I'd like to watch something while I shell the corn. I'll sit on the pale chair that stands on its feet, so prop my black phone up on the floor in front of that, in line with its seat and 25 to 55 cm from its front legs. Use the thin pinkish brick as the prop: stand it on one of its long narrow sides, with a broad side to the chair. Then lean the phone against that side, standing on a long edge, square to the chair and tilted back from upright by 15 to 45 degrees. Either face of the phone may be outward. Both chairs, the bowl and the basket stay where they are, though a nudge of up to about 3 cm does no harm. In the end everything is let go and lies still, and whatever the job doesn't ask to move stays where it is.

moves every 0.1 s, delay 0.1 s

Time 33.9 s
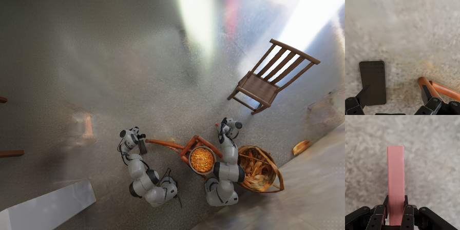C577 R621889292493600505559500580026e583759199 L385871260518598491592487538088e432746180

L474540443498503512500
L480541456499503510500
L486542470500503508500
L493535488502503506500
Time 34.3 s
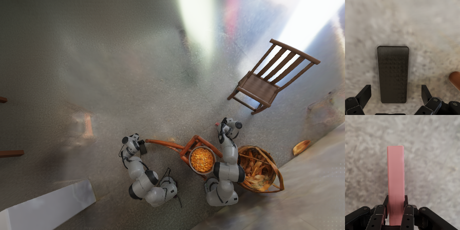C577 R621889292493600505559500580026e583759199 L378884242509599487592496539088e431746179

L496530500502503504500
L496519506502503503500
L495510508502503503500
L495504510502503503500
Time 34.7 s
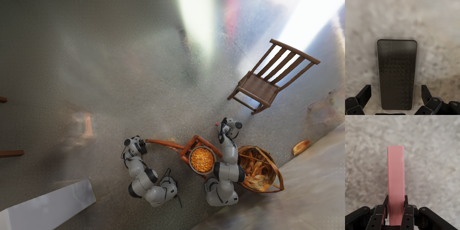C577 R621889292493600505559500580026e583759199 L378893238508599486592498539088e430747180

L495501510502503503500
L495501510502503503500
L496501510502503503500
L497501509502503502500
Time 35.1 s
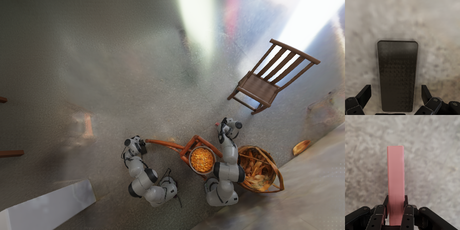C577 R621889292493600505559500580026e583759199 L377893239507599487592499538088e430747181

L499501506
L500501504
L499501502
hold
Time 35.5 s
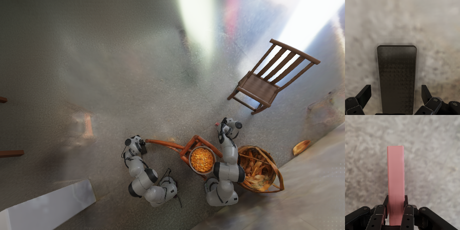C577 R621889292493600505559500580026e583759199 L377893241505599488593500537088e430748181

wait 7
R500503500 L501511497
R500506500 L502521494
R500509500 L502526494
R500511501 L502527494
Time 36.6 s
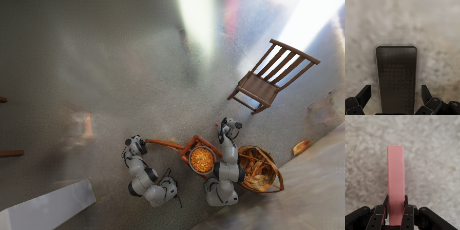C577 R621890292493600505560500580026e583759199 L377897240505599487593500536088e429749183

R500512501 L502521496
R499512502 L501514497
R499511503 L501508498
R499510503 L501504499
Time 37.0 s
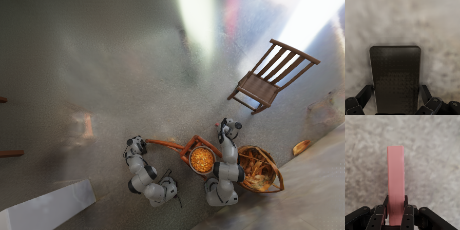C577 R622892291493600505560500580026e583760199 L377903239505599487594500535088e427752185

R499508504 L501502500
R499506504 L502501500
R499505504500499500540 L502501500501499500460
R499505504500499500540 L502501500501499500460
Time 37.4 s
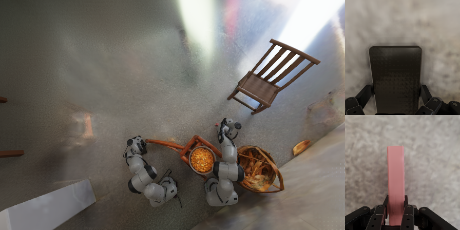C577 R622892291493600505560500580026e583760199 L377903239504599487594501535087e427752186

R499505504500499500540 L502502499501499500460
R499505503500499501536 L502505496500498499460
R499505502500499501526 L502505496500498499460
R501505502500499500517 L502505496500498499460
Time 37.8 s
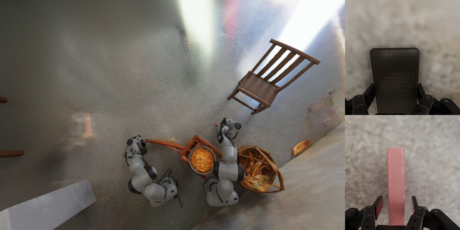C577 R621892292493600505560500580059e583760200 L377902240504599488594500535074e427752185

R502505501500500500507 L502505496500498499460
R503504501 L502505496
R502503501 L502505496
R501501501 L502505496
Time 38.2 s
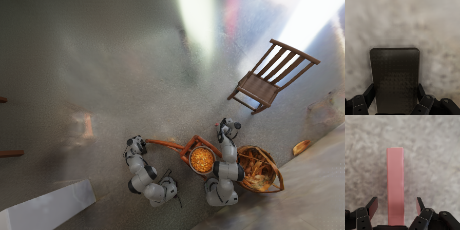C577 R621893292493600505560500580072e583761200 L377902240504599488594500535074e427752185

L502505496
L502505496
L502505496
L502505496
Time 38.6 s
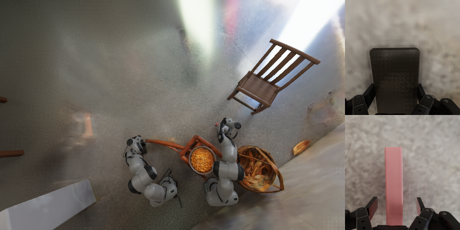C577 R621894293493600506560500580072e583761200 L377902240504599488594500535074e427752185

R499489498 L502505496
R498479497 L502505496
R496460494 L502495496
R494442490 L502484496
R483429485496501504475 L503464499
R472423480493502507475 L503445502
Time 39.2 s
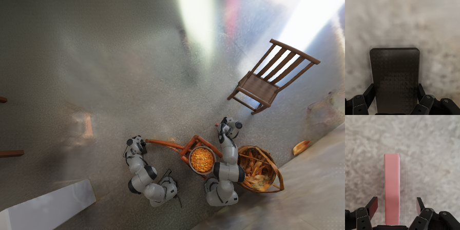C577 R620883295492599508559498581068e583757196 L377901240504599488594500535074e428751184

R457428479490504512479 L506430518501499498490
R448435481488505515489 L508423532502499498490
R442443485486506517500 L511425545503499497490
R439448491485506519500 L515432554503499496490
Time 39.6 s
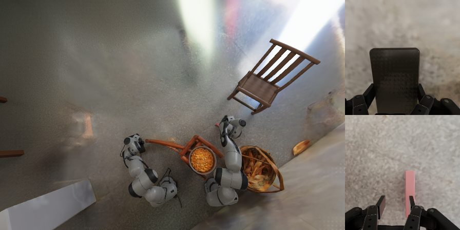C577 R609865292479598501560511580046e583750190 L375886246504599490594499534074e431747180

R437452497485507520500 L518439559503498495490
R438453501485507521500 L518443561503498495490
R440454505484508521500 L519445562503498495490
R441456509484508521500 L519447562503498495490
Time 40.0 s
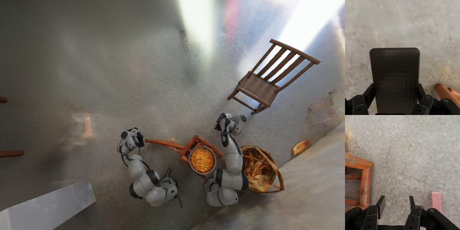C577 R588850291458591491558534574046e584750189 L378869263506600495594496533074e433746180

R442459511483507521500 L525450562503498494490
R442460512483506521500 L531452561503498493490
R449465511484506519500 L537460553503498493490
R456470510485505516500 L540466544503498494490
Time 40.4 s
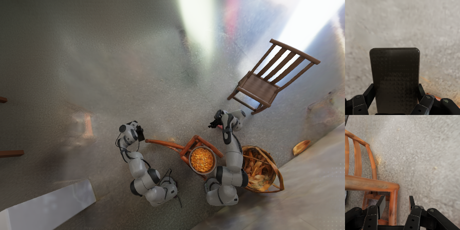C577 R569836294437576484551555566046e585754193 L384854281509600500595491531074e434747183

R461473508486504514500 L541471536503498494490
R473481504488503509500 L532479524502498495490
R477483503489503508500 L535481519502498495490
R479484502489502507500 L540481516502498494490
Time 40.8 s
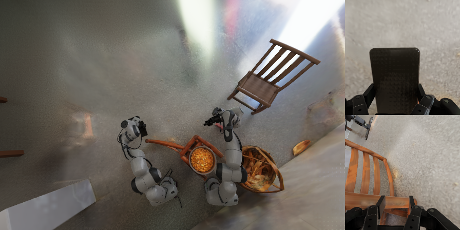C577 R557828297426564480543568559046e587758198 L393847291512599504595487530074e436748185

R477482502489502508500 L547480516502498494490
R482486500491502505500 L541481512502498495490
R486490499491502504500 L545481509502498495490
R489492498492501503500 L548480505503498495490
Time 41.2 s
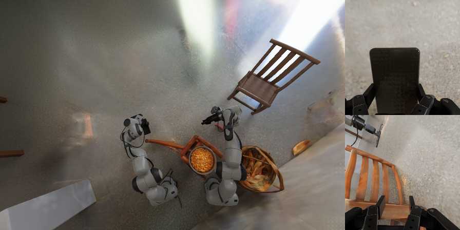C577 R551823299420557479538574555046e587761200 L402845297515599506594484529074e437748185

R490492497492501503500 L553480504504498495490
R493495497492501501500 L545482500503498496490
R496497496493501500500 L547484498504498496490
R498499495493500499500 L549486496504497496490
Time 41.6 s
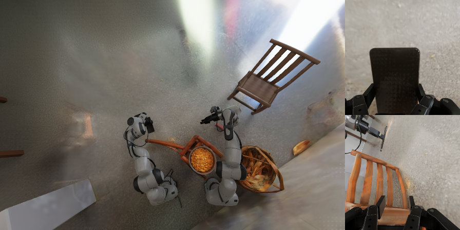C577 R548821300418553479536577553046e587762200 L415842300519598509594480527074e441746184

R499500494494500499500 L554486496505497496490
R500500494494500499500 L545488494504497496490
R500500494494500499500 L547487494504497496490
R500500495495500499500 L548487494504497496490
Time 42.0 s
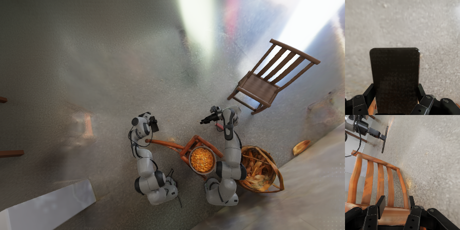C577 R548821300418553478536578552046e587762201 L426841302521597512594476526074e443744182

R501501497497500499500 L552487495505497496490
L544488494504497497490
L546487494504497497490
L547487494504497496490
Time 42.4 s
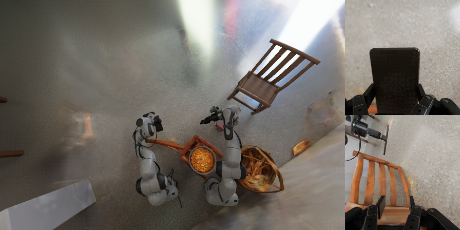C577 R548821299418552476536579549046e587762201 L439839303524596515593473524074e447742180

L552486494505497496490
L543487493504497496490
L545487493504497496490
L546487494504497496490
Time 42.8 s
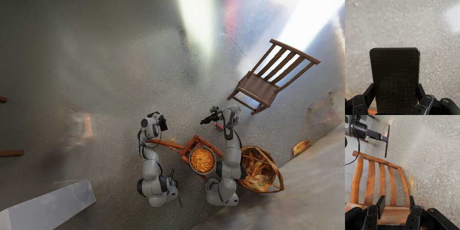C577 R548821299418552476536579549046e587762201 L450838304526595518593470522074e449741178

L550487495505497496490
L542488494504497497490
L544488494504497496490
L545487494504497496490
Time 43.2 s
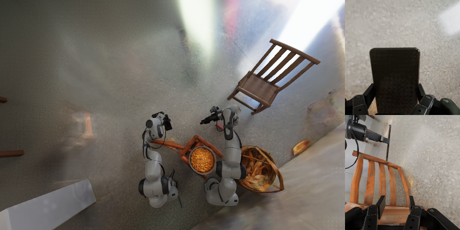C577 R548821299418552476536579549046e587762201 L462837305528593521592467520074e452740177

L549486495505497496490
L541487494504497496490
L543487493504497496490
L544487494504497496490
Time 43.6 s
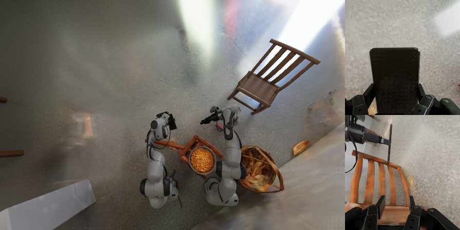C577 R548821299419553476537579549046e587762201 L474835307531592525592464518074e454740176

L548487494504497496490
L540488494503497496490
L542488494503497496490
L543487495504497496490
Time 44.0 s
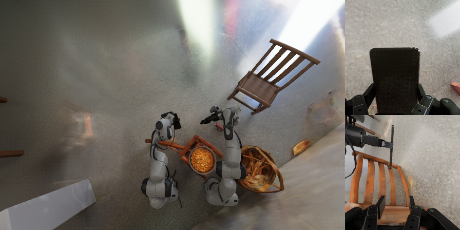C577 R548821299419553476537579549046e587762201 L486834307533590528591462516074e457739176

L547487496504497495490
L540488495503497496490
L542489495503497496490
L543489497504497496490
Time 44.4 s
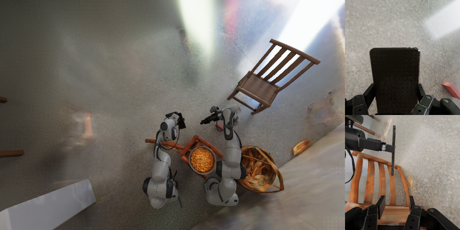C577 R548821299419553476537579549046e587762201 L498832308535588531590459514074e459739176

L545489498504497495490
L539491497503497496490
L536492498502497496490
L530494499502497496490
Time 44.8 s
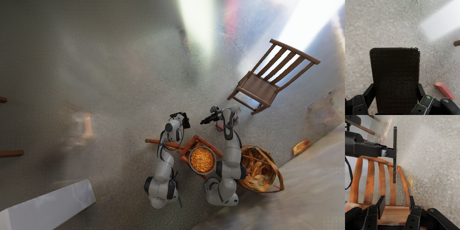C577 R548821299419553476537579549046e587762201 L509830308538586534589457512074e461739176

L527494500502497496490
L524494501502497496490
L522494501501496496490
L518494501501496497490
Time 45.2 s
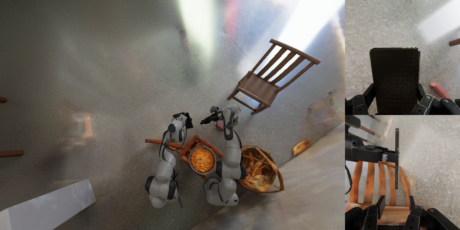C577 R548821299419553476536579549046e587762201 L516830308539585535589455511074e463740176

L517494501501497497490
L516494501501497497490
L516494501501497497490
L517494502501497497490
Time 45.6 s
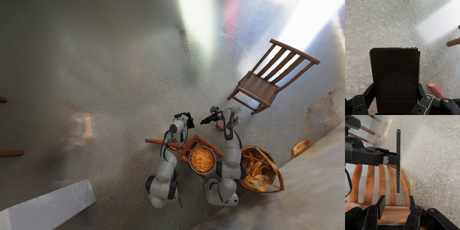C577 R548821299419553476536579549046e587762201 L519830308539584536588454510074e463740176

L515494502500497497490
L512494501500497497490
L510494502500497497490
L508493503500497498490
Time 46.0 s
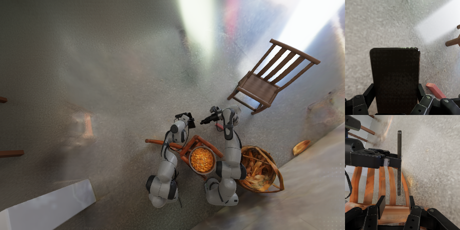C577 R548821299419553476537579549046e587762201 L521830308540584537588454510074e464740176

L508493502500497498490
L508493502500497498490
L507494502
L504496502
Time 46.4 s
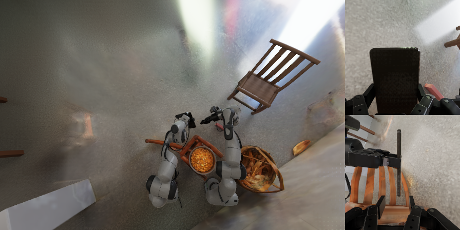C577 R548821299419553476537579549046e587762201 L522829308540584537587453512074e464740176

L501498501
hold
L498501501
L498501500
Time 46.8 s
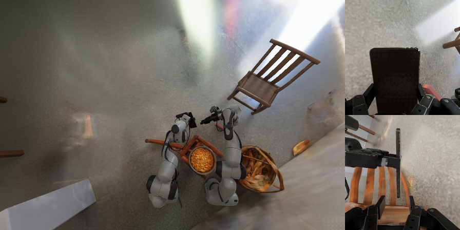C577 R548821299419553476537579549046e587762201 L523828309540583538587452513074e464740176

hold
hold
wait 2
R486511496
R472521491
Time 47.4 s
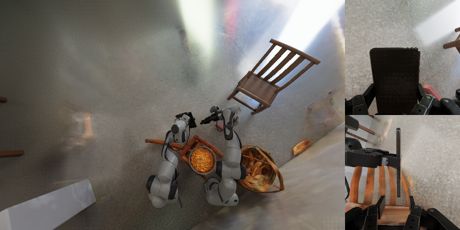C577 R548821298419553476536579549046e587762201 L523828309540583538587452513074e464740176

R458530488
R450534485
R458526487
R469516490
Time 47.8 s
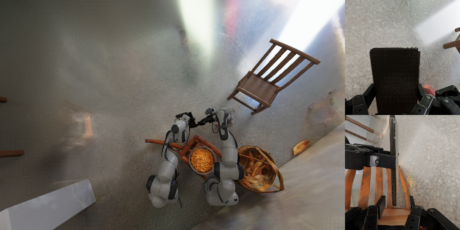C577 R537830295420553474537579549046e583761200 L523828309540583538587452513074e464740176

R484505496
R495498500
R499495503
R499495504
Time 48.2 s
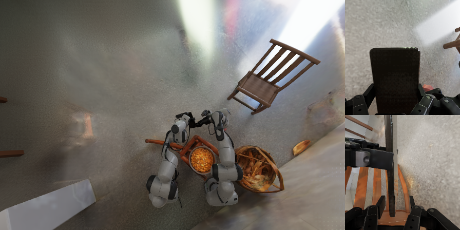C577 R532834292420554474537579549046e580759198 L523828309540583538587452513074e464740176

R499495504501502502460
R499496505501501502460
R498497504501501502460
R498497504501501502468
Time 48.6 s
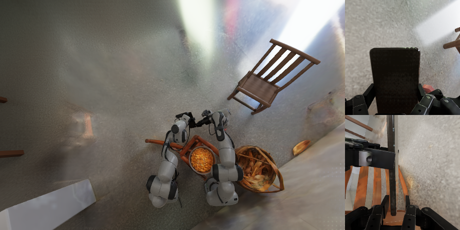C577 R532833293420554474537578550027e580758198 L523828309540583538587452513074e464740176

R498498503500501501477
R499499503500501501488
R499500503500501501490
R499499503500501501490
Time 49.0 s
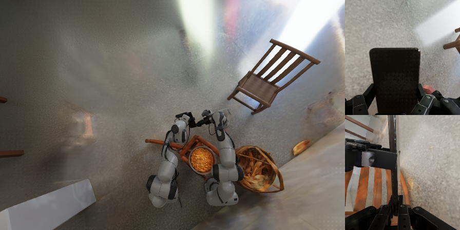C577 R532833293419553475536579550010e580758198 L523828309540583538587452513074e464740176

R499500503500501500490
R499500503
R500500503
R500500503
R500500502
R500500502 L501500498500501500514
R500500502 L501500498500501500514
R500500502 L501501498500501500514
L501501498499500499509
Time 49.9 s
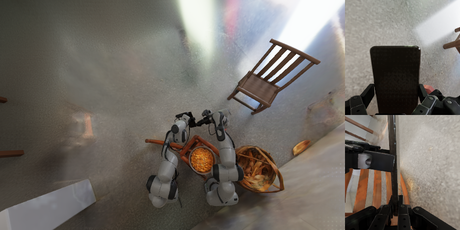C577 R532833294419553477537578550010e581758198 L523828309540583538587452512083e464740176

R499499496
R499499495 L498501499
R499499495 L497501499
R499499495 L497501499
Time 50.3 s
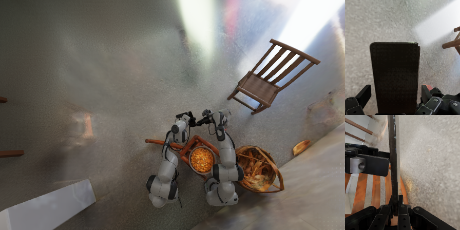C577 R532833295419554477537578550010e580758198 L524828309541583538587452512088e464740176

R499499495 L497501499
R499499496 L497501499
R500499498 L498501500
R506508502 L493488494
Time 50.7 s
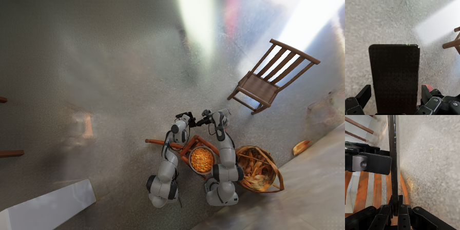C577 R531833294419553476537579550010e580758198 L523828309541583538587452513088e464740176

R513516506500499498490 L488476489
R532523507503498492490 L483464484
R551527507506497486490 L480457480
R568529507510495480490 L482463480
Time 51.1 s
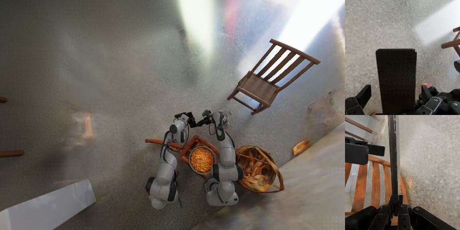C577 R535836293420555475539578549010e581759198 L520822307541583537586451513088e463738173

R576528508512494476490 L485472482
R579527508513494474490 L490485487
R579525507514493473490 L494495492
R578524505514493473490 L497501496
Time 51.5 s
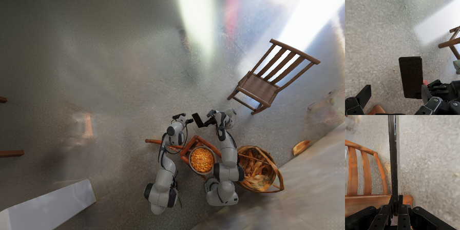C577 R556845295435573478553564556010e582759198 L517813303541583537587451512088e463735166

R578523502514492473490 L498502498
R577522499513492473490 L498501499
R578521497513492473490
R578518496513492474490
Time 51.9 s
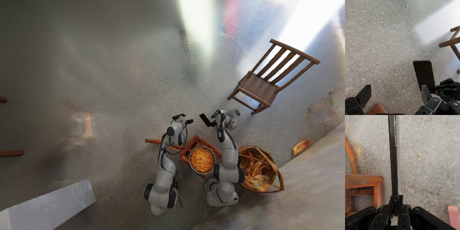C577 R582854297461591485565539565010e582756196 L516814302541583537587452513088e463735165

R578516495513491474490
R579512493512491474490
R579509493512491473490
R579506493512491473490
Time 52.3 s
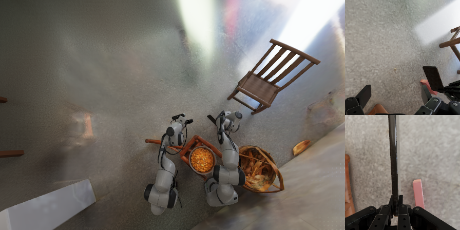C577 R606860297487599494569514571010e581754194 L516813302541583537587452513088e462735165

R578503493512491474490
R577503493511491474490
R577504492511490474490
R558523490509491479490
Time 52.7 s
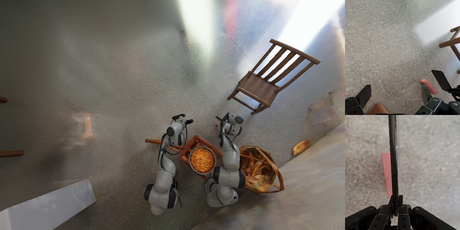C577 R628863297510599503567491574010e580752192 L516813302541583537587452513088e463735165

R538541488507492484490
R516551489504493490490
R504554492503494493490
R500543498502494495490
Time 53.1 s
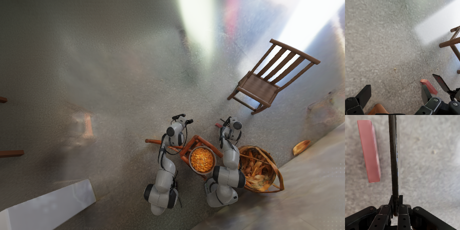C577 R640877291524597509562478575010e580754193 L516813302541583537587452513088e463735165

R498531502502495497490
R499514506502496498490
R501503508503497499490
R502496510503498499490
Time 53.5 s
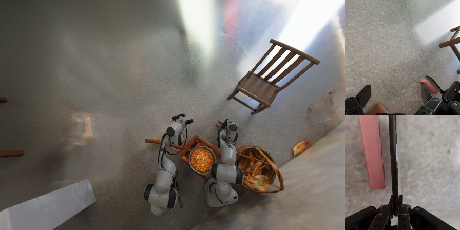C577 R639886289525596508560478577010e579757197 L516813302541583537587452513088e463735165

R502494510504498499490
R502495509503498499490
R502495509503498499490
R501496507502498500490
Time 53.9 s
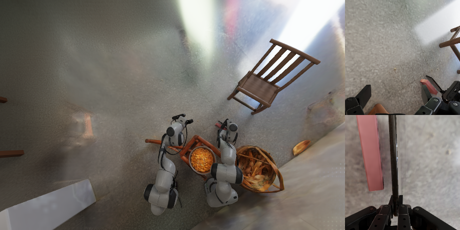C577 R639885291526596510559476577010e579757197 L516813302541583537587452513088e463735165

R501497505
R500498503
R500498502
R499498501
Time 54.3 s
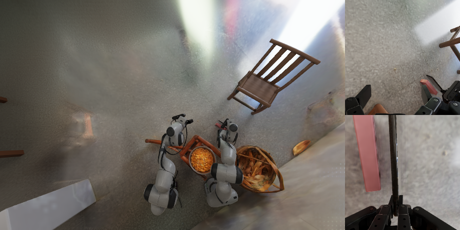C577 R639885292526596511559475577010e579757197 L516813302541583537587452513088e463735165

hold
hold
hold
hold
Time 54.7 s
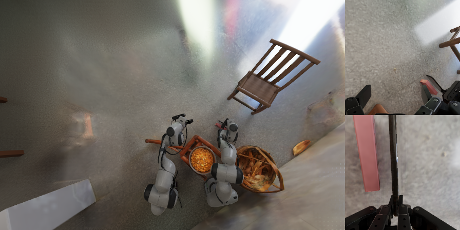C577 R639885292526596512558475578010e579757197 L516813302541583538587452513088e463735165

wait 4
R501507496502500500490
R502513493505500500490
R502515493505500499490
R502515493503500499490
